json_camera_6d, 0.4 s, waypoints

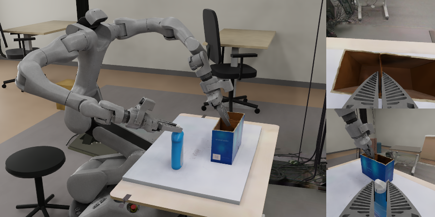R 62 86 1629, 87 22 44, 36 32 -87, 33. L 313 70 1793, 44 88 19, -29 34 -90, 4. Camera 822, 0 -94 -34
{"right": {"position": [0.062, 0.086, 1.629], "rotation": [0.332, -0.921, -0.204, 0.361, 0.324, -0.875], "gripper": 0.033}, "left": {"position": [0.313, 0.070, 1.793], "rotation": [0.852, -0.339, -0.398, -0.286, 0.335, -0.898], "gripper": 0.004}}

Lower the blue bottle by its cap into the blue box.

{"right": {"position": [0.062, 0.084, 1.630], "rotation": [0.331, -0.922, -0.203, 0.361, 0.322, -0.875], "gripper": 0.000}, "left": {"position": [0.313, 0.070, 1.793], "rotation": [0.853, -0.338, -0.398, -0.285, 0.336, -0.898], "gripper": 0.002}}
